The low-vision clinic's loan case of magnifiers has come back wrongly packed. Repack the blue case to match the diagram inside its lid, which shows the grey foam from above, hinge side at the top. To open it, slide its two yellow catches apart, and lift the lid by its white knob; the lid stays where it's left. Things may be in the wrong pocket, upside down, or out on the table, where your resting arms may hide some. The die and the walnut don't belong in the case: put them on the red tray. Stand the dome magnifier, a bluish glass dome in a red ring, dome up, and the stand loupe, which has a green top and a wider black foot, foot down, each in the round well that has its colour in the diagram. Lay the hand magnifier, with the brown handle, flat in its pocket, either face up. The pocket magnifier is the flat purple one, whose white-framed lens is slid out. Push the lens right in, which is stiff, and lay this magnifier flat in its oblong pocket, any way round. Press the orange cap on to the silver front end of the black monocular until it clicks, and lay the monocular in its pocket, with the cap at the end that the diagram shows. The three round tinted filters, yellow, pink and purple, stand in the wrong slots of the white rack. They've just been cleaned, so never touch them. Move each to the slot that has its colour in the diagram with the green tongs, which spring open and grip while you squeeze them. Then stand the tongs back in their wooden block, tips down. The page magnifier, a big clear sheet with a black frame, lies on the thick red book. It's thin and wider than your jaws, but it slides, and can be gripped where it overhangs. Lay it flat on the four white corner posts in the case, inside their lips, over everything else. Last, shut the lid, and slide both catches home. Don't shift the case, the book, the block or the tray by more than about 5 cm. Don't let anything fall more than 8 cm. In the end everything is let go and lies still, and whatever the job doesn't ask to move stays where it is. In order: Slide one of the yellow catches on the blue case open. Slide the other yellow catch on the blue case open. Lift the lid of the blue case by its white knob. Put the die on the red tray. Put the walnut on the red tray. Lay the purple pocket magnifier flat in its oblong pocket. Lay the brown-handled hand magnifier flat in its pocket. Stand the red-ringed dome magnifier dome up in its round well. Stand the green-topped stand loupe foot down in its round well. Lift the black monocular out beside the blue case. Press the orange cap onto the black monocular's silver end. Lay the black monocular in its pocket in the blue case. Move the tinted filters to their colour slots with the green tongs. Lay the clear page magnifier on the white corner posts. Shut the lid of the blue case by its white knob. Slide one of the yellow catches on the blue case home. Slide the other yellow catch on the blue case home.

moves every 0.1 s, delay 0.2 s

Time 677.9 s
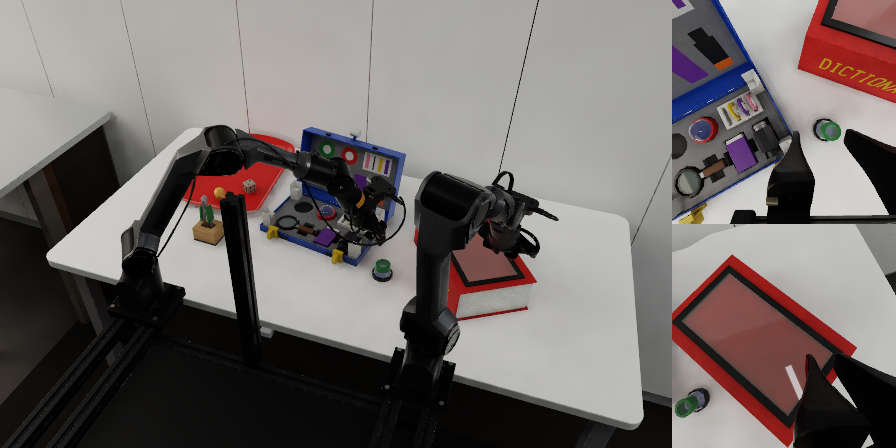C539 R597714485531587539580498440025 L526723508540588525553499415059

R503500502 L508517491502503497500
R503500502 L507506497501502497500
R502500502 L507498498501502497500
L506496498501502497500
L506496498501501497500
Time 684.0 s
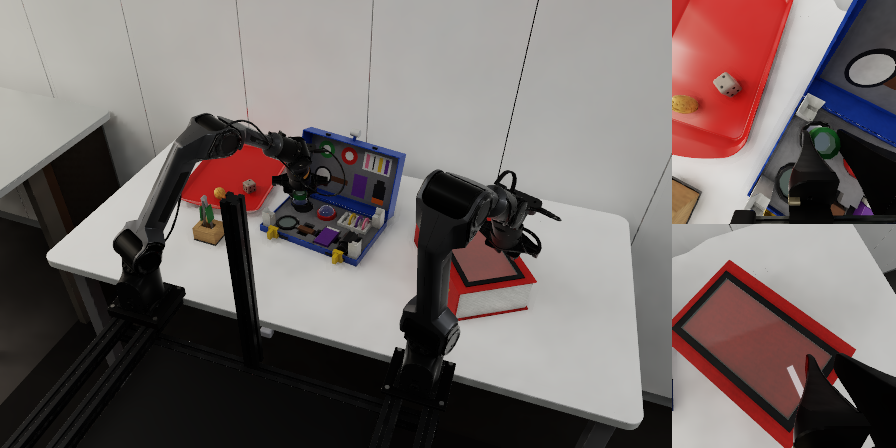C539 R598714486531587539579500439025 L477735568495587549600503506036

L505495502502502498490
L505495502502502498490
L505495501502502498490
L504496501
L502497500
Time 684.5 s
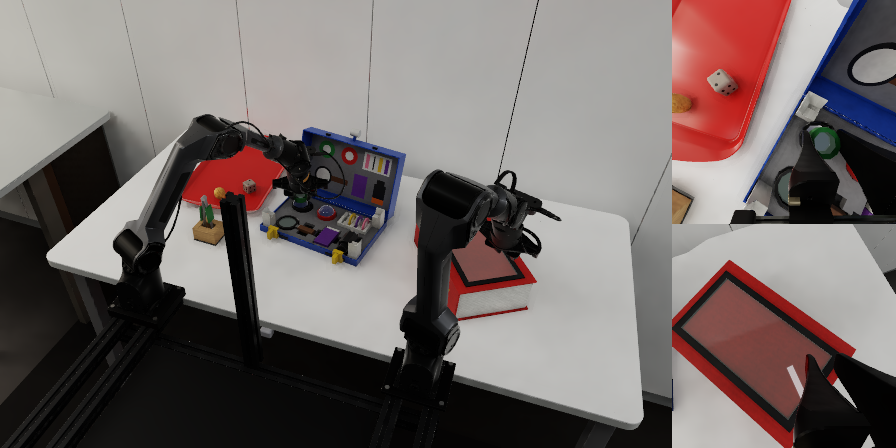C539 R598714486531587539579500439025 L478736568496586550600501505036

L502496500
L501497500
L501498500
hold
hold
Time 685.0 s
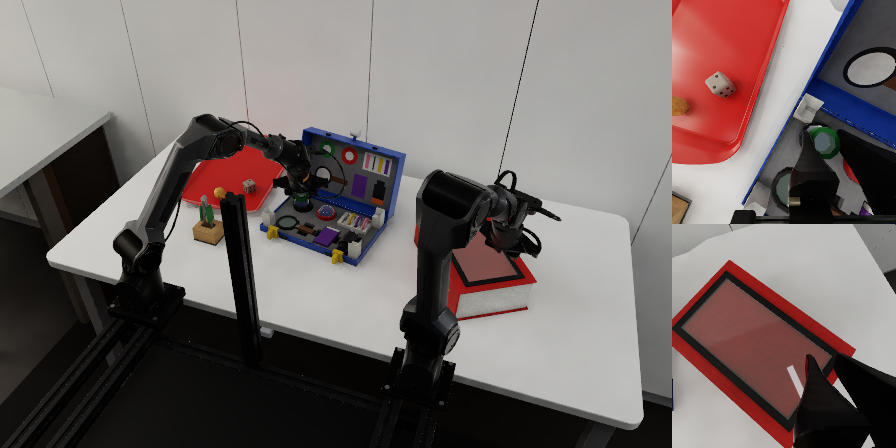C539 R598714486531587539579500439025 L478735569497586551600500505036

hold
L504500497
L507500496500501500490
L506502496
L503504498
L501506500
L500508501
L500510500
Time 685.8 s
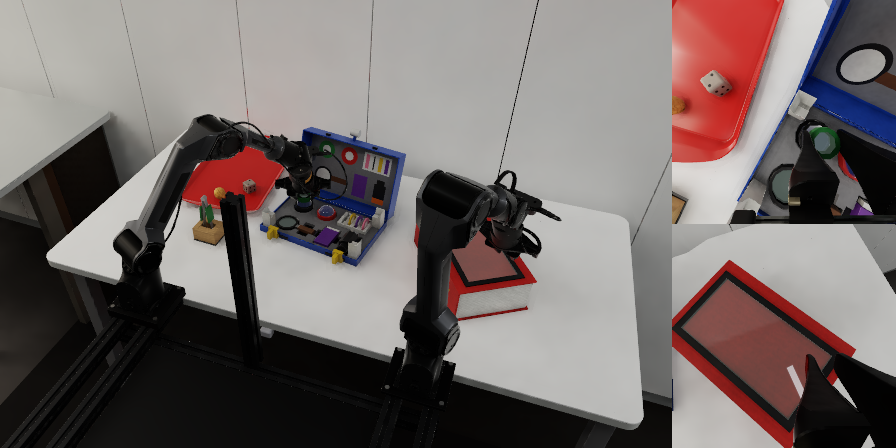C539 R598714486531587539579500439025 L480735568498586552600500504036

L500511500
L499509500
L499507500
L499506500500500500514
L499506499500500500509
